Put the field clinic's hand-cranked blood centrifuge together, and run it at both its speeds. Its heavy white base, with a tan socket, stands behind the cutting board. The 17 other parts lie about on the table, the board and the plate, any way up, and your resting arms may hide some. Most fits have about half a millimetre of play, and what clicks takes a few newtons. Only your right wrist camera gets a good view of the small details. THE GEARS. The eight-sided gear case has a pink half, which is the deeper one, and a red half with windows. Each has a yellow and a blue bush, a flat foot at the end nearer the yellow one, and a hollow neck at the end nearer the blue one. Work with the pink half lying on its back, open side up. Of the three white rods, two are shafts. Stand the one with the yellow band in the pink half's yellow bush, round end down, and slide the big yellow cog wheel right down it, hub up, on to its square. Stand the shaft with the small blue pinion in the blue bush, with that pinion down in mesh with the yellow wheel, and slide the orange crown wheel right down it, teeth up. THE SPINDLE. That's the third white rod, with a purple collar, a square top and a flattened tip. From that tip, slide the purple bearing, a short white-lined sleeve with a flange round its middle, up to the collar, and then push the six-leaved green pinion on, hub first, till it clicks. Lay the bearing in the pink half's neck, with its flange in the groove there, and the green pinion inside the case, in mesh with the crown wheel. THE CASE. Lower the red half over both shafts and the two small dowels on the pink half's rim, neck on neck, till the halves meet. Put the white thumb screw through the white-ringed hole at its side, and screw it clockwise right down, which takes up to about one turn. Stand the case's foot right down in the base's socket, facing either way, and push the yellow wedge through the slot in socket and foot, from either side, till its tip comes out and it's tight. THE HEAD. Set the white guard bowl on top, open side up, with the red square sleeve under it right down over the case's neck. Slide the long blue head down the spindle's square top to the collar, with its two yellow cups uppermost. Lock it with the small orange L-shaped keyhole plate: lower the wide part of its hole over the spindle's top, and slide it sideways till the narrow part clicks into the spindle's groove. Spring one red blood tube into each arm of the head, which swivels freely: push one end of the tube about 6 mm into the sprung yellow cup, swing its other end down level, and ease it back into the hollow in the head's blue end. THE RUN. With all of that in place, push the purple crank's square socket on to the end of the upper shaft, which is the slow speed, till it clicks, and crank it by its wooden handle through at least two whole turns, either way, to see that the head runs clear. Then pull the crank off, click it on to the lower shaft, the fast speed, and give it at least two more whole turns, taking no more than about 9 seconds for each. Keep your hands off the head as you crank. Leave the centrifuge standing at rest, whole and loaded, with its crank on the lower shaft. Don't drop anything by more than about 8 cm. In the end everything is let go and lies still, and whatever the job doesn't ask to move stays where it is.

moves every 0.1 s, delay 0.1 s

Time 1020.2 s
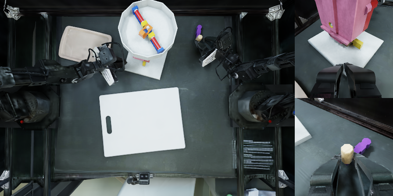C588 R557667322444538573580501561019 L479664296573557537455501589000

R493500493500497500490
R494500493500497500490
R494500493500497500490
R494500494
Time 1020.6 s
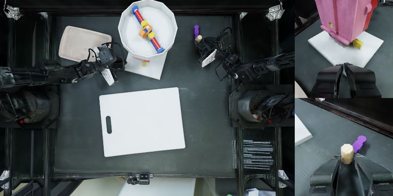C588 R557667321444538573580501561019 L479664296573557537455501589000

R494500494
R494500494
R494500494
R494500494
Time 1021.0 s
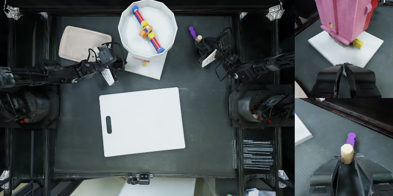C588 R557667321444538573579501561019 L479664296573557537455501589000

R494500494
R493500494
R494500495
R495500495
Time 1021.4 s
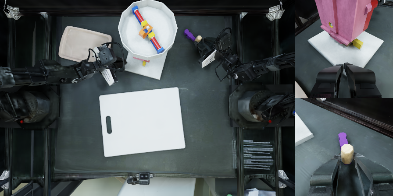C588 R556667321443538573579501561019 L479664296573557537455501589000

R496500496
R496500496
R496500496
R496500496
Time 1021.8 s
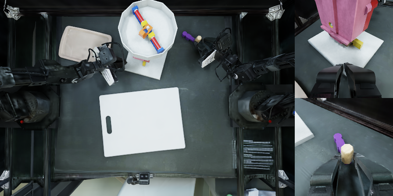C588 R556667321443538573579501561019 L479664296573557537455501589000

R496500496
R496500496
R496500496
R496500496
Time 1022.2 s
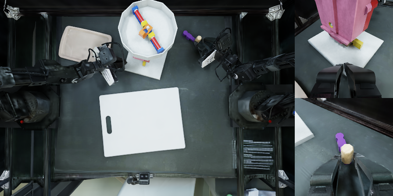C588 R556667321443538573579501561019 L479664296573557537455501589000

R496500496
R496500496
R497500497
R497500498
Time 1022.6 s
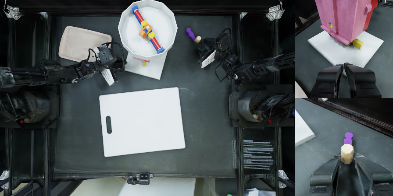C588 R556667320442538572578501562019 L479664296573557537455501589000

hold
hold
hold
hold
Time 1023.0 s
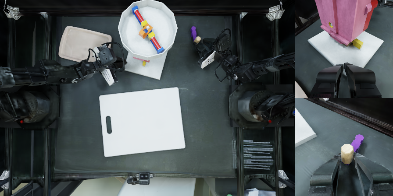C588 R555667320442538572578501562019 L479664296573557537455501589000

hold
hold
hold
hold
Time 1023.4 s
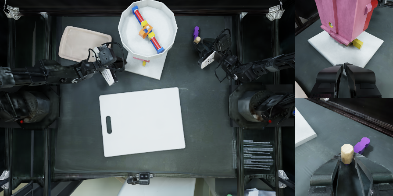C588 R555667320442538572578501563019 L479664296573557537455501589000

hold
hold
hold
hold
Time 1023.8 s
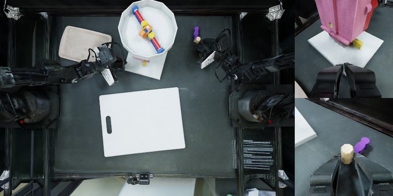C588 R555667320442538572578501563019 L479664296573557537455501589000

hold
hold
hold
hold
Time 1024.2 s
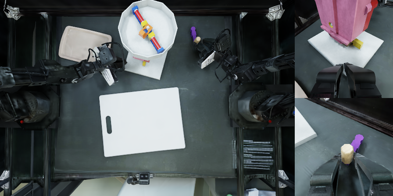C588 R555667320442538572578501563019 L479664296573557537455501589000

hold
hold
hold
hold
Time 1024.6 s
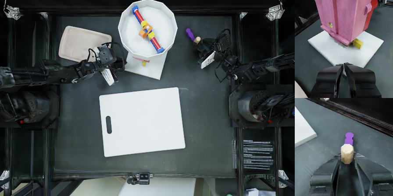C588 R555667320442538572578501563019 L479664296573557537455501589000

hold
hold
hold
hold
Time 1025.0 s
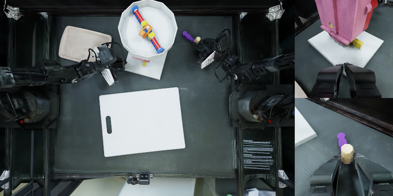C588 R555667320442538572578501563019 L479664296573557537455501589000

hold
hold
hold
hold
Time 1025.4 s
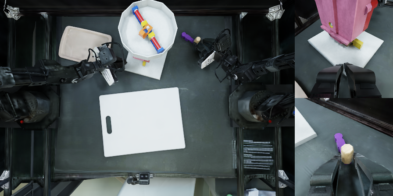C588 R555667320442538572578501563019 L479664296573557537455501589000

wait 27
R501501500
R501501500
R500502500
R500504500
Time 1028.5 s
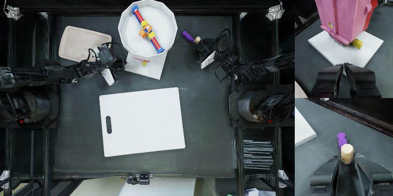C588 R555667320442538572578501563019 L479664296573557537455501589000

R500505500
R500505499
R500505499
R501505499
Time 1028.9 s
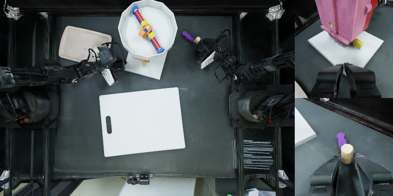C588 R555667320441537572578501563019 L479664296573557537455501589000

R501505499
R501505499
R501505499
R501505499
R501504499
R501505499
R500504498
R500505498
R501504499
R501504499
R501504499
R501504499
R501504499499500499504
R500504499
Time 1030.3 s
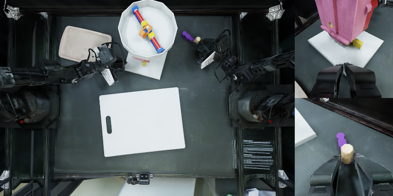C588 R555667320441537572578501563019 L479664296573557537455501589000

R500503499499500499520
R501503499499500500520
R501494499499500500513
R501486498
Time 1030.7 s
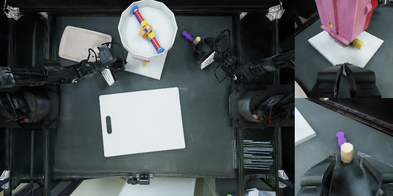C588 R555667320442538572578501563038 L479664296573557537455501589000

R502473497
R502466496499500499500
R501466498496499495500
R499471500492499492500
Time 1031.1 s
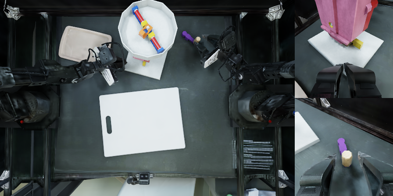C588 R556659318442539571578501563038 L479664296573557537455501589000

R495478504489498489500
R491481509487498487500
R490486512486498486500
R490488513486498485500
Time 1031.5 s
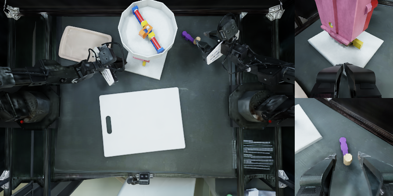C588 R555654318448558563576499565038 L479664296573557537455501589000

R490490513487498485500
R491491513486498486500
R491494513486498486500
R490496512485498486500
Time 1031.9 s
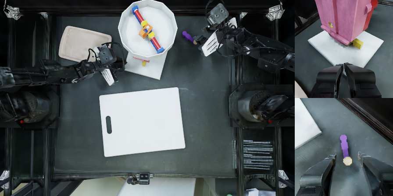C588 R552652321459577549573496568038 L479664296573557537455501589000

R491498512485498486500
R492498511485498486500
R492498510485498486500
R492498511485498486500
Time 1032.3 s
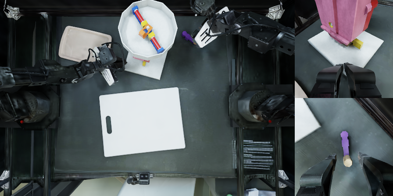C588 R550654323473591531571497571038 L479664296573557537455501589000

R492499510485498486500
R493500509486498486500
R493501507486497486500
R494500507486497486500
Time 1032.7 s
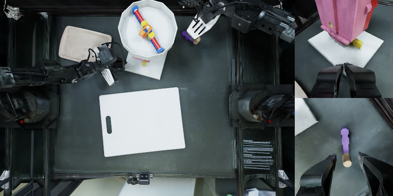C588 R549656325491599512569498572038 L479664296573557537455501589000

R493501506486497487500
R494501505487497488500
R496502504491498491500
R496502504495499495500
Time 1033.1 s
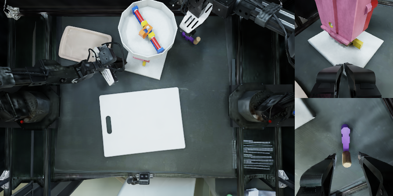C588 R548659325508599494567500574038 L479664296573557537455501589000

R495501504497499498500
R496499504
R496500504
R496500504
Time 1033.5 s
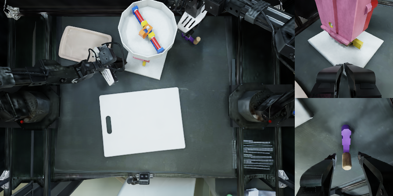C588 R548662325513599488566500575038 L479664296573557537455501589000

R496501504
R497498503
R498497502
R499496501
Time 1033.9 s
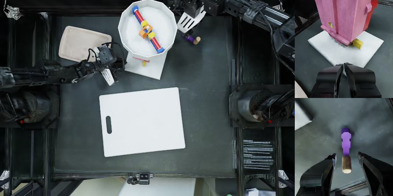C588 R548663326512599489566500575038 L479664296573557537455501589000

R498496502
R498496502
R498496502
R498495502
R498495502
R498495502
R498496502
R498496502
R498496502
R498496502
R498496502
R498496502
R498496502
R498496502
R498499502
R499502502
R500510501
R501515500501500499500
R503515498
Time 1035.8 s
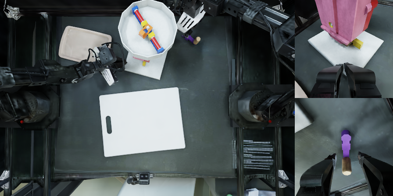C588 R547665326511599491566500575038 L479664296573557537455501589000

R503516497
R503515497
R503516496
R503512496
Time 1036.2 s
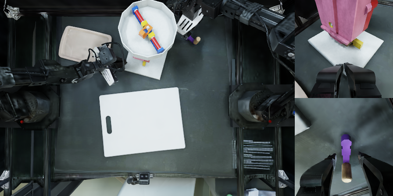C588 R547668326511599491566500575038 L479664296573557537455501589000

R502511497
R502511497
R503511496
R503510496
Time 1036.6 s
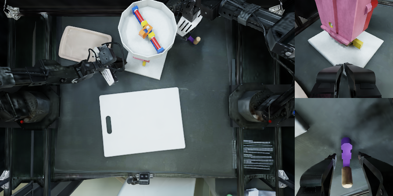C588 R547671326511599491566500575038 L479664296573557537455501589000

R503510497
R503509496
R503507496
R502504497499501499463
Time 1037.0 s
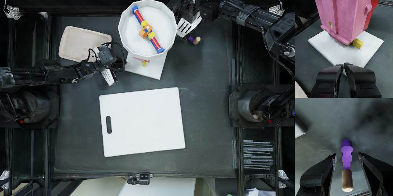C588 R547672326511599491566500575038 L479664296573557537455501589000

R502504497499501499463
R502504497499501499477
R503504497499501499484
R503504497499501499484
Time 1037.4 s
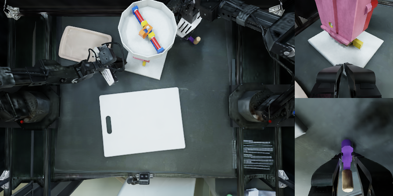C588 R547672326511599491566500575018 L479664296573557537455501589000

R503504497499501499484
R503504497
R503504497
R503504497
R502503498
R501503498
R501503498
R502504497
R503504497
R502504498
R502503498
R501503498
R502504498
R502504498
R503504497
R503504497
R502504497
R501503498
R501503498
R502504498
R503504497
R503504497
R502498498
R501492498
R504482495501500499490
R505472495504499500490
R508470493511498504490
R511475488516497506490
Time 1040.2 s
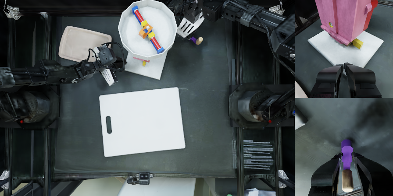C588 R550668324512599492566498575018 L479664296573557537455501589000

R511480485519495508490
R511484484520494509490
R509486484520493511490
R507487485519493512490
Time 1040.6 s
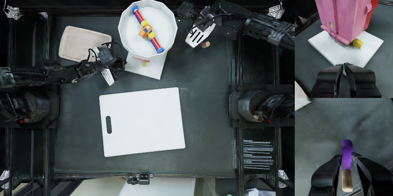C588 R554662319502599513563488577018 L479664296573557537455501589000

R504486485518492513490
R503486485517492514490
R500487484516491514490
R499488484515491515490
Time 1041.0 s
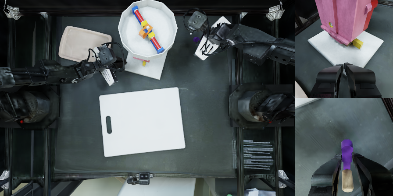C588 R556658313485593533558482579018 L479664296573557537455501589000

R496487484514491516490 L500502501
R495488484513491516490 L501503501
R493488485512491516490 L504509502
R491488485512491517490 L507513504501501499500
